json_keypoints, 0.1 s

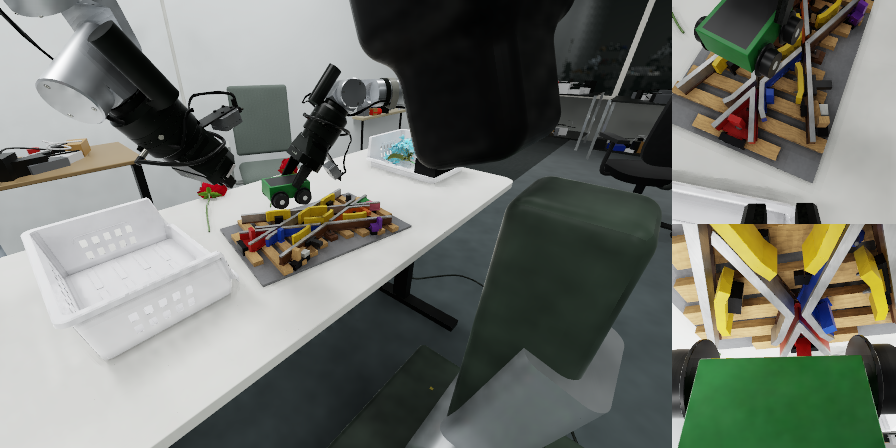R 327 57 168, 19 57 -80, -95 30 -1, 72. L 243 273 242, 14 -60 -79, -97 -22 0, 16. Camera -295 509 447, 62 -62 -48, -70 -71 0
{"right": {"points": [304.2, -12.1, 263.5, 370.5, 42.8, 168.1, 282.6, 70.5, 167.4]}, "left": {"points": [225.8, 344.7, 336.7, 224.9, 268.5, 242.1, 260.4, 276.7, 242.3]}}

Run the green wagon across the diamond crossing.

{"right": {"points": [299.6, 0.6, 262.4, 356.0, 61.4, 166.9, 278.1, 80.7, 166.9]}, "left": {"points": [225.6, 344.6, 336.7, 225.1, 268.6, 242.1, 260.1, 276.7, 242.2]}}
